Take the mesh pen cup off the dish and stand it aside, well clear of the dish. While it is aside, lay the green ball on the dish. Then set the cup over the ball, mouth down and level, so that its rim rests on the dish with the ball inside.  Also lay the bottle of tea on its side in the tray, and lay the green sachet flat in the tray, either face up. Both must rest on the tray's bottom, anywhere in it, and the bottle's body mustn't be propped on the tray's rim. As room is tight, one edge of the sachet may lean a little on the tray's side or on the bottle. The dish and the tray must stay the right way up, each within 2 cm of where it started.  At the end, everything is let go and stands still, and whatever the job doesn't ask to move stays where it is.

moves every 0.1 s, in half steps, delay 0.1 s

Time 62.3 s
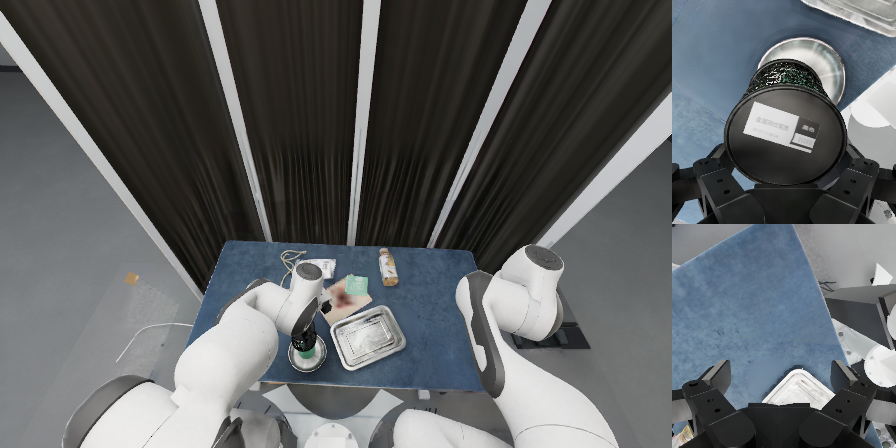C550 R603705335500600502453502412085e557624224 L472748339484598485563498423079e447615259

L505490478506504496490
L505490478506506496490
L505490478506506498490
L505492478506506498490
L503492482506504498490
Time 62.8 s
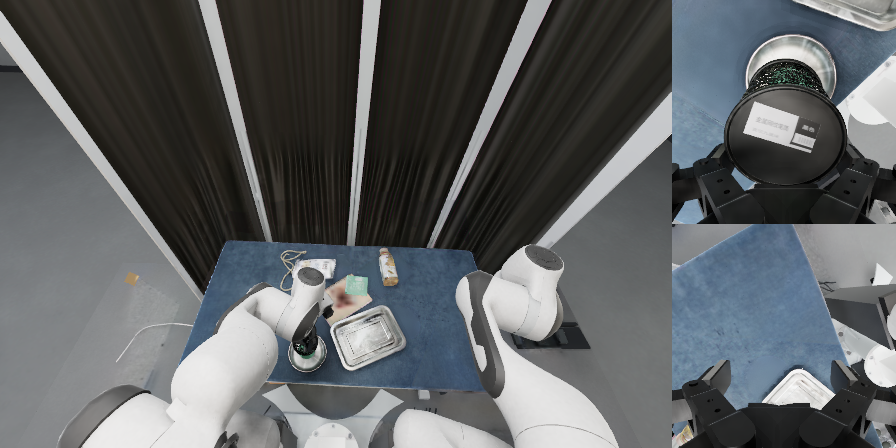C550 R603705335500600502453502412085e557624224 L473747336484598485561498421079e446615255

L501492488506502496490
L500492492506500496490
L498492494506500496490
L498492496506500496490
L498492496506500496490
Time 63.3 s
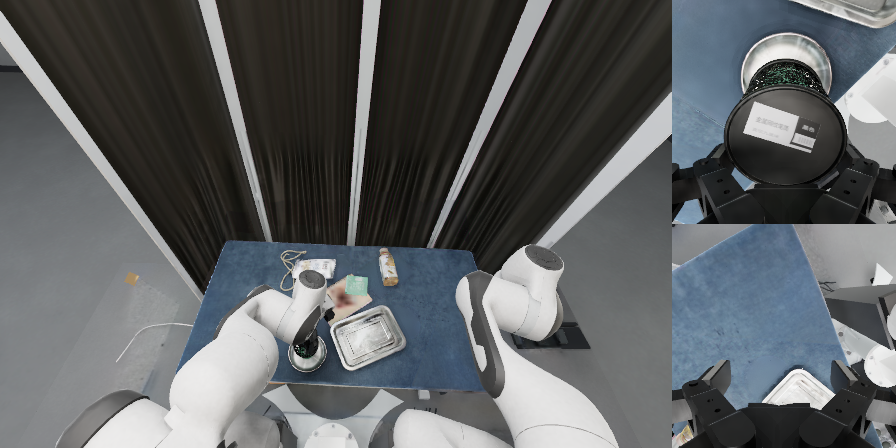C550 R603705335500600502453502412085e557624224 L474747335484598486560498420079e446616253

L498492496506500498490
L498494498
hold
hold
L502504502
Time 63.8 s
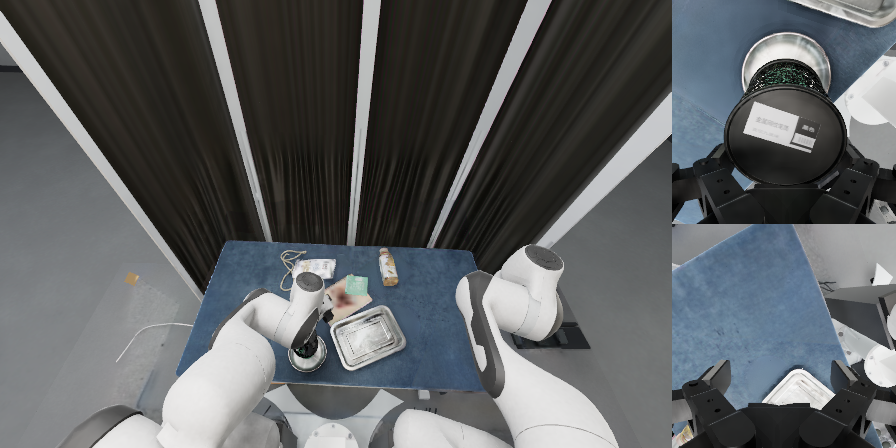C550 R603705335500600502453502412085e557624224 L473746334485598488560500420079e445617250

L502504504
L502504504
L502504504
L502504504
L502504504
L502504502
L502504502
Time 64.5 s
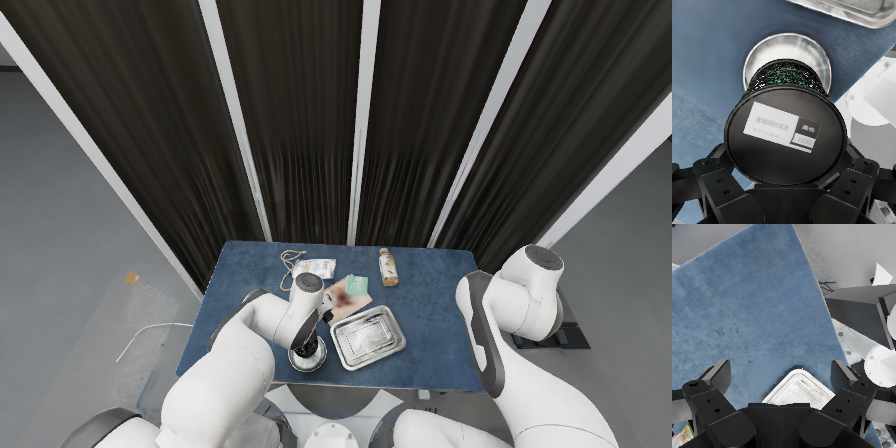C550 R603705335500600502453502412085e557624224 L473746334485598489560500420079e445617249

L502504502
hold
hold
hold
hold
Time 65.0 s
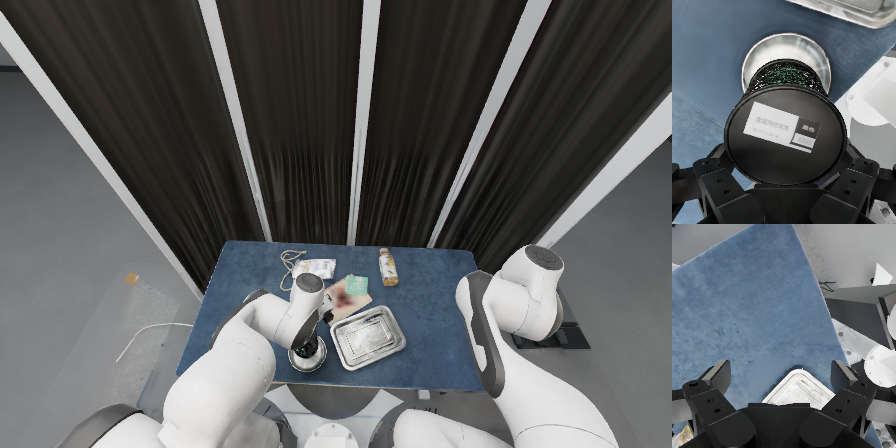C550 R603705335500600502453502412085e557624224 L473747334485598488560500420079e445616250

L500496502
L500496502
L500516504
L500534504
L498558504
L494578500
L490588496
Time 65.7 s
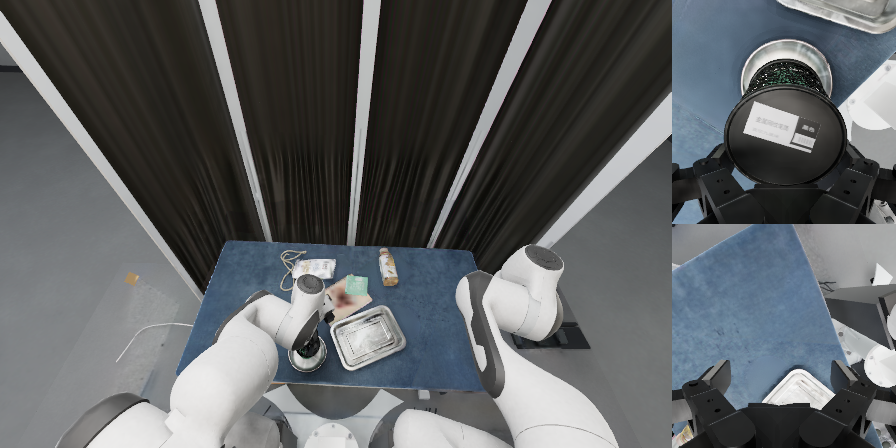C550 R603705335500600502453502412085e557624224 L475750335486598489560500420079e446616255

L490590494
L490580492
L492568492
L492546494
L492526496
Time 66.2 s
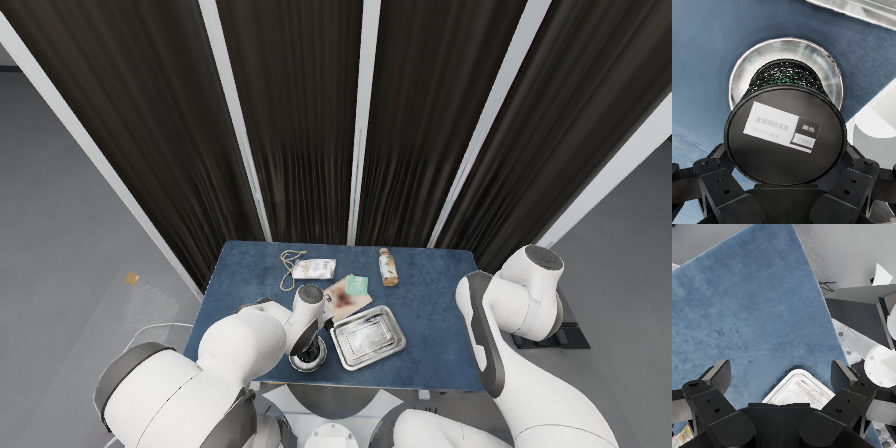C550 R603705335500600502453502412085e557624224 L474764334486598488560499420079e450615269

L492512498
L492504500
L492502500
L492502500
L492502500502500502514
